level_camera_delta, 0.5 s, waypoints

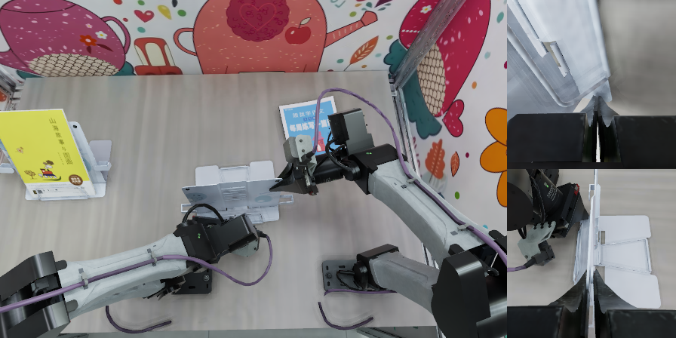R 41 662 206, -95 28 -15, -14 7 99, 3. L -134 794 153, -3 89 45, -12 45 -89, 0. Camera 810, -1 94 35, 100 1 0

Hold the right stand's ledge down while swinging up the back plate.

R501501502501501499497 L494457490493500501500
